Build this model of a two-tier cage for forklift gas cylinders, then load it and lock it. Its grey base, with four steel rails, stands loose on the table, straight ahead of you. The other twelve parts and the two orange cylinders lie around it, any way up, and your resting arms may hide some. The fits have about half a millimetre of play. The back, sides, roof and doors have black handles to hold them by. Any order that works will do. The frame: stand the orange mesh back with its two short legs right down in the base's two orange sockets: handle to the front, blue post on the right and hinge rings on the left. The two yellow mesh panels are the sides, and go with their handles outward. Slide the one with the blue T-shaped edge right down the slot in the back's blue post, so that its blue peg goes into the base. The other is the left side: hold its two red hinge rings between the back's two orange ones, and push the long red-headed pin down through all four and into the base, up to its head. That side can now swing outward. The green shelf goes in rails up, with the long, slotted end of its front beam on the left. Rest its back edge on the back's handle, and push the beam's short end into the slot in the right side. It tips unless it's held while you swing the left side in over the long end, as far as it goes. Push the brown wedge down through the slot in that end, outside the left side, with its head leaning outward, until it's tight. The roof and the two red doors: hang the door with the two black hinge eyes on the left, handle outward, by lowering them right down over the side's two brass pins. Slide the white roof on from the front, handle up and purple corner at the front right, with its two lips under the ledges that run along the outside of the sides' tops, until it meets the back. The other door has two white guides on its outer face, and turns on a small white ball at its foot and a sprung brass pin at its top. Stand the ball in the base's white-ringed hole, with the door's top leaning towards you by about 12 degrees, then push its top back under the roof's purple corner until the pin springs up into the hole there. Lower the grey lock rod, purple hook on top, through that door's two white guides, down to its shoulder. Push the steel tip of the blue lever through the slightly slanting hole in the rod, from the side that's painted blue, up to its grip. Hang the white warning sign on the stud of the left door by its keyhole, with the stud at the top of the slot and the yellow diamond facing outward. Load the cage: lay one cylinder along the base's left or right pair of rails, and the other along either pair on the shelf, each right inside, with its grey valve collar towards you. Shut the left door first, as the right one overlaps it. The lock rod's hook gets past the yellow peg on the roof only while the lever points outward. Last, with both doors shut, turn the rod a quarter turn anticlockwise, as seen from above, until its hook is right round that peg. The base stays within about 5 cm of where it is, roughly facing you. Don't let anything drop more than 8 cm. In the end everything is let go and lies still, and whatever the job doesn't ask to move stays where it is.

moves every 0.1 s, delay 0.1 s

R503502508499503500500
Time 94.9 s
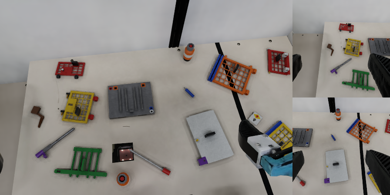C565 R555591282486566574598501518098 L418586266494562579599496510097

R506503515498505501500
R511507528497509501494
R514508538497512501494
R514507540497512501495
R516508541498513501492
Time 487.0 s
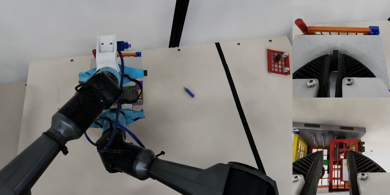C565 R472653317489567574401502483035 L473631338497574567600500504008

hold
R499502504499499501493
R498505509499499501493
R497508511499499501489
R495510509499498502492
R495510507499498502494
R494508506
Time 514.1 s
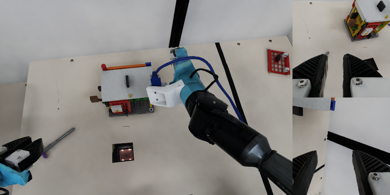C565 R518622336490555583479417552054 L429622279533563570594475478021

R511490533503510524500 L506500498500503499500
R513490532502509524500 L506500498500503499500
R515491531502509524500 L506500499500503498500
R517491530502509524500 L505500499
R519491530502509525500 L503500499
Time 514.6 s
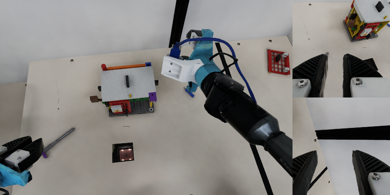C565 R527618348489548587514414549054 L430621279534563570594475477021

R521490529503508524500
R523490528503508524500
R525492527502508524500
R527493526502508524500
R529501523501508522500
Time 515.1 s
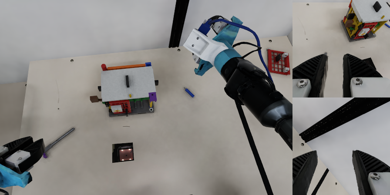C565 R540615359489542590547422542054 L430621279535562570594474476021

R531507520499509521500
R526509516499507517500
R526512514498507515500
R527514514498507513500
R530517514498508513500
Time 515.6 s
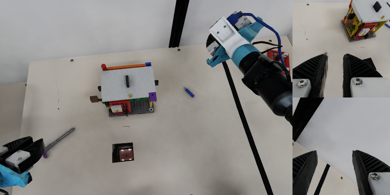C565 R555619365493542590568436535054 L430621279535562570594474476021

R521512511498505509500
R522513509499505509500
R525513509499505511500
R530516509499507512500
R522513508499505510500
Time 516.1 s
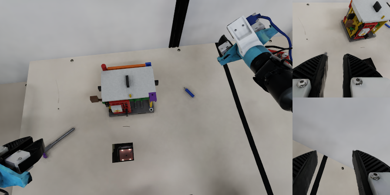C565 R568626368499545589580446528054 L430621279535562570594474476021

R522513507499505509500
R525514506499506510500
R531517506499507512500
R523513505500505509500
R523513504500505510500
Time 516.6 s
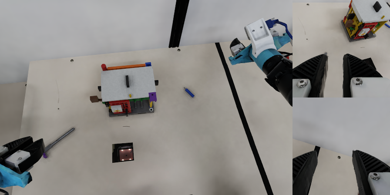C565 R581633369504549587588457520054 L430621279535562570594474476021

R526514503500506510500
R532517502500508512500
R524514503500506509500
R524514501500506510500
R526514500501506511500
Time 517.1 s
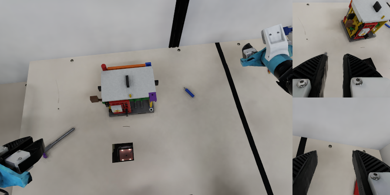C565 R594639367509552585594468510054 L430621279535562570594474476021

R532516499501508513500
R524512500501506509500
R523513499501506510500
R525514498502506510500
R531517496502508512500
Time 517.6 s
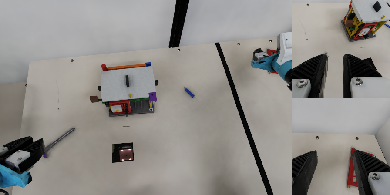C565 R606646365512554583598480499054 L430621279535562570594474476021

R524513497502506509500
R521511497502506510500
R518509498502505509500
R518509498503505509500
R516509499502504507500
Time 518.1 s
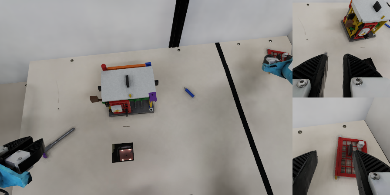C565 R619652361516556581599492486054 L430621279535562570594474476021

R512507500502503506500
R508504502502502506500
R506503502503501505500
R505502502503501504500
R505503502502501503500
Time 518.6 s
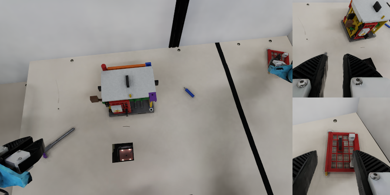C565 R623655359517557580598497481054 L430621279535562570594474476021

R505504502502501503500
R505504502502501504500
R504503503502501503500
R502501504502500503500
R499499505502499502500
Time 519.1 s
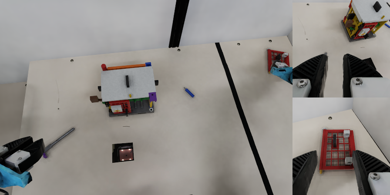C565 R626656358518558580598499478054 L430621279535562570594474476021

R499498505503499502500
R498499505502498501500
R498499505502498501500
R499499504
R499499503
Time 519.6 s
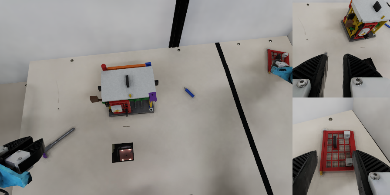C565 R626656359517557580598501479054 L430621279535562570594474476021

hold
hold
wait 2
R499503504500500500494
R499505508500500500494
R500509515500500500479
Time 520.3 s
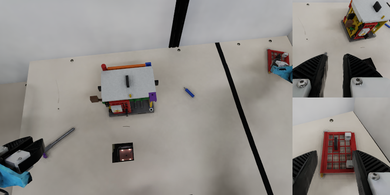C565 R626656360516556581598502479052 L430621279535562570594474476021

R501512520500500500481
R500510516500500500489
R501510514500500500490
R502509513500501499490
R502508513500501499494
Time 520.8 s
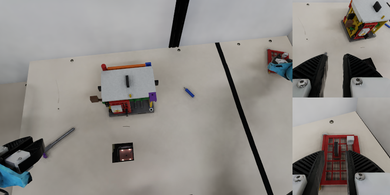C565 R627661366515556582598503480029 L430621279535562570594474476021

R500506509
R500505508
R501505507
R501505507
R501506507
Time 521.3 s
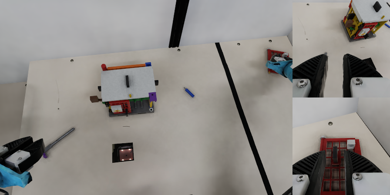C565 R628663370516555582598502480027 L430621279535562570594474476021

R500505506
R500504505
R500504505
R499503504
R499502502
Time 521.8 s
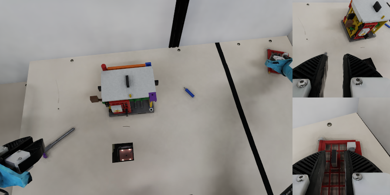C565 R629664372516555582598502479027 L430621279535562570594474476021

R499502500
R499501500
hold
hold
hold
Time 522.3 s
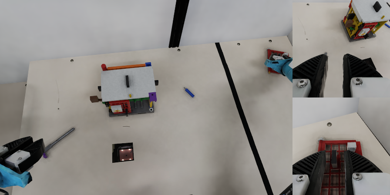C565 R628665372516555582598502479027 L430621279535562570594474476021

hold
hold
hold
R500499500500500500473
R500499500500500500473
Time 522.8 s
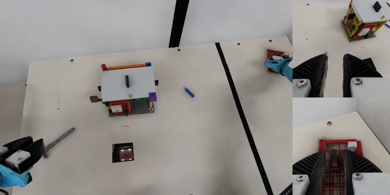C565 R628665372517556581598502479021 L430621279535562570594474476021

R500499500500500500486
R500500500500500500493
R500499500500500500493
R500499500500500500493
hold
hold
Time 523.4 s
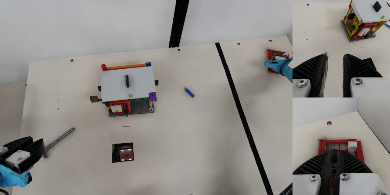C565 R628665372516556581598502479007 L430621279535562570594474476021

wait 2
R500494500
R500489500
R496479501500499498493
R492469502501498496493
R480461505501494491493
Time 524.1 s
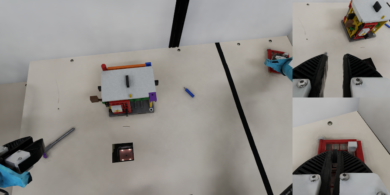C565 R628663372516557580598501479007 L430621279535562570594474476021

R468460507501490487493
R457462506500487483493
R451466505499486481493
R449467502499485479493
R449467500499486479493
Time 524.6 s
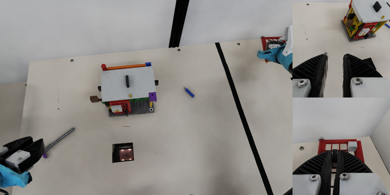C565 R612647375514553584598483494007 L430621279535562570594474476021

R450467496500486478493
R451468494500486478493
R451469491500485478493
R452469489501486479493
R452468486502487479493
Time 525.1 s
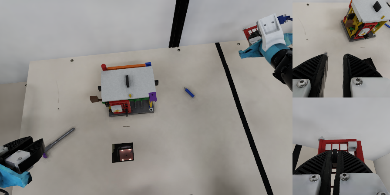C565 R588632374510548587587453516007 L430621279535562570594474476021

R453468485502486478493
R457472483502487479493
R463476482502489480493
R472483483501492484493
R474483482502492485493
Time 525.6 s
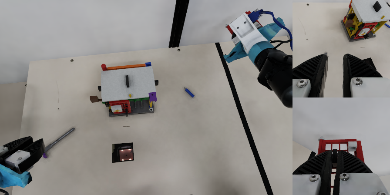C565 R570621368505544590569433528007 L430621279535562570594474476021

R473482481502491484493
R475483482502492485493
R474483481502491484493
R473483479502491483493
R477486480501493486493
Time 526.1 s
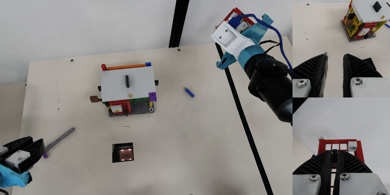C565 R558614361501539592549420534007 L430621279535562570594474476021

R474488480501492485493
R471491479501491483493
R478494484501493486493
R476497484500493485493
R471498483500492482493
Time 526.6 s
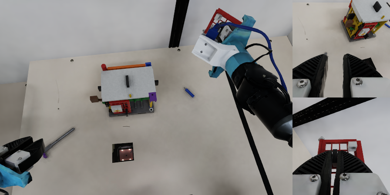C565 R546609354497537593528411537007 L430621279535562570594474476021

R468499480499491478493
R465500478499489477493
R468500476499489477493
R469501474499489478493
R471502472498489478493
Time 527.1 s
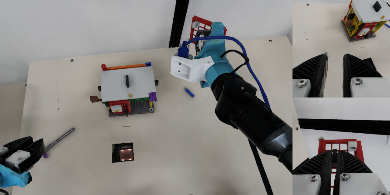C565 R531608346493538592494408538007 L430621279535562570594474476021

R472503472498489478493
R474504470498489478493
R476505470498489478493
R478505469498488478493
R479506468498488477493
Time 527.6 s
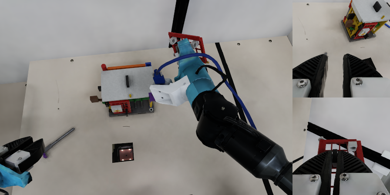C565 R518608334489542590461415535007 L430621279535562570594474476021

R481506467498488477493
R483507467498488478493
R485507466498487478493
R487508466498487478493
R488508466499486478493
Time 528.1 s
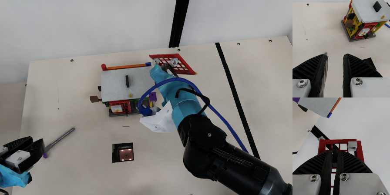C565 R509609320486547587431432526007 L430621279535562570594474476021

R490509466499486478493
R492509466499486478493
R493509466498486478493
R495509467498486478493
R496509467499486478493
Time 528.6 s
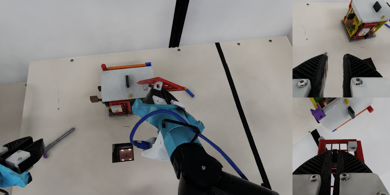C565 R503612304482553583410457508007 L430621279535562570594474476021

R497509467499486479493
R499509467499485479493
R501510468499485478493
R502510469499485478493
R499516480501488481493
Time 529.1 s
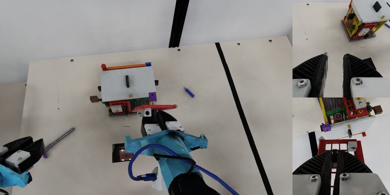C565 R501614292480559579402481489007 L430621279535562570594474476021

R496522491502491483493
R493529507503496488493
R491535518504499491493
R489536523504501495493
R490539524502501497493
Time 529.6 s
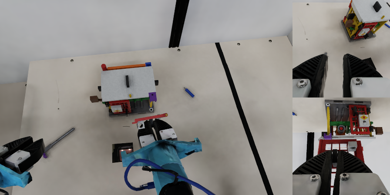C565 R499623291484560579402499481007 L430621279535562570594474476021

R491540523
R493543522500500497493
R495532515
R497532514499500498493
R499533514498500498493
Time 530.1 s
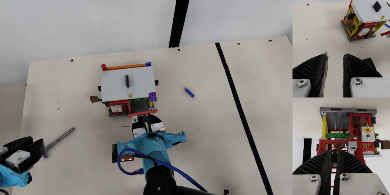C565 R496637299486559579402500482007 L430621279535562570594474476021

R500535514498500497493
R501530511498500497493
R501524511498500498493
R502519512
R502517511
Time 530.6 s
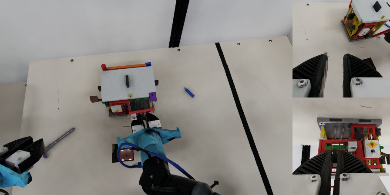C565 R495647303487561578401500483007 L430621279535562570594474476021

R502515510
R502513508
R503512507499499497493
R503510507
R503509508
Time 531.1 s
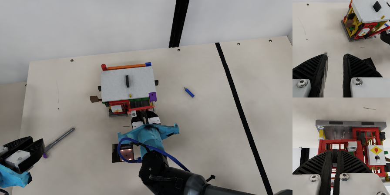C565 R495650307487562578402501483007 L430621279535562570594474476021

R502508508
R501506506
R500505504
R500504503
R501503503
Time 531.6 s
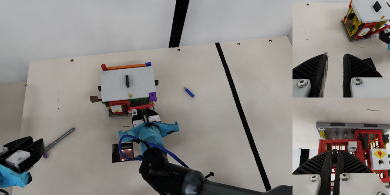C565 R495652308487562577402502482007 L430621279535562570594474476021

R501503503
R501503502
R501503502
hold
hold
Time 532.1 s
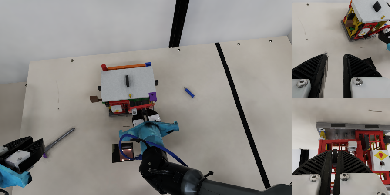C565 R495653309487562577402502482007 L430621279535562570594474476021

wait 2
R500502499
R500504498498500500493
R500506498
R500508497497500500493
R501507498497501500493
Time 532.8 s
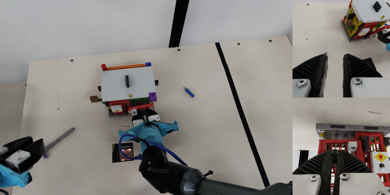C565 R495653309487563577402502481007 L430621279535562570594474476021

R502506498
R502505498
R501503499
R501503499
R501502499
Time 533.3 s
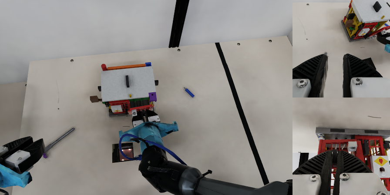C565 R495655309487564576402502482007 L430621279535562570594474476021

R501502499
R501504499
R501505499
R501506499
R501506500
R501506501
R501507501
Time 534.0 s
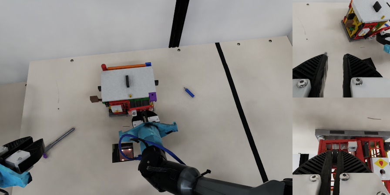C565 R495656309488564576402502482007 L430621279535562570594474476021

R501506500
R501505498
R500505498
R500505498
R500505498
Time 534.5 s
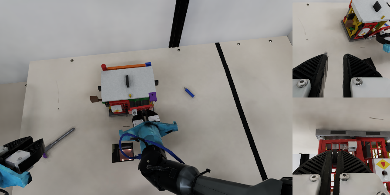C565 R495656309488564576401502483007 L430621279535562570594474476021

R500504498
R500505498
R500505498
R500504498
R500504498
R500504498
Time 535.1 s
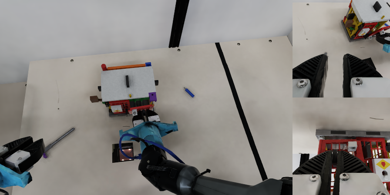C565 R495657309488564576402502483007 L430621279535562570594474476021

R499501498
R498498498
R498495499500500500493
R498492499501500501493
R498489500
R498488501
R499488501
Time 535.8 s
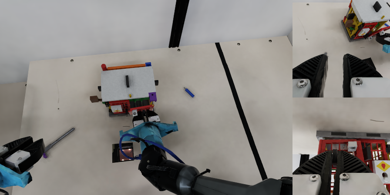C565 R495657309488565575402503482007 L430621279535562570594474476021

R499488501
R499489501
R499490500
R499491499
R500493497500500502493
R500493497
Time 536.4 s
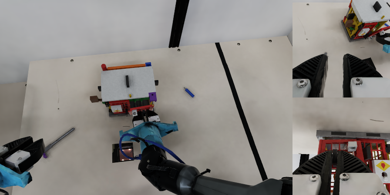C565 R495657309488565575402503482007 L430621279535562570594474476021

R500494496
R500496497
R500496498
R500496498
R501496498
R501496498
R500496498
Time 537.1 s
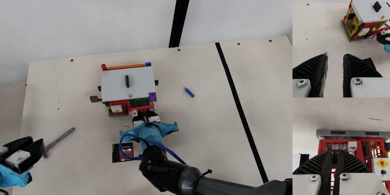C565 R495656308487565575402502482007 L430621279535562570594474476021

R500497500
R501498501
R501498501
R501499501
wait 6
R501500501
R502501502500501499493
R502501502
hold
R500502500
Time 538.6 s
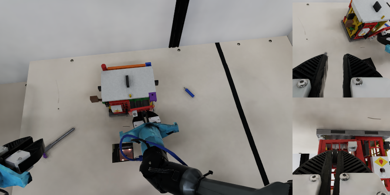C565 R495655308487565575402501482007 L430621279535562570594474476021

hold
R499503500
R499504500
R500506501
R500508502
R499507503
R500507503
R500507502
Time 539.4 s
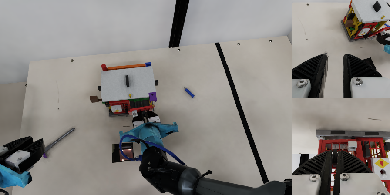C565 R495656309488564576402502482007 L430621279535562570594474476021

R499506501
R499505500
R499505500
R499505500
R499504500
R499503499
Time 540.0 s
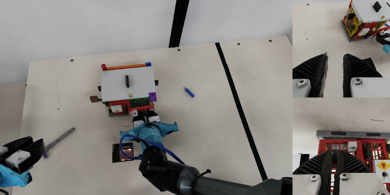C565 R495657309488564576402502482007 L430621279535562570594474476021

R499502499
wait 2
R499500500498500500493
R499500501496500500493
R498499502493500500493
R498499503490500500493
R498499504487499500493
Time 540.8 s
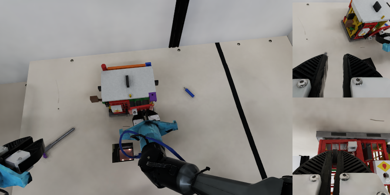C565 R495657310489567573401502483007 L430621279535562570594474476021

R498499505486499499493
R499499505486499499493
R500500504486499499493
R499500503489499499493
R499501502491499499493
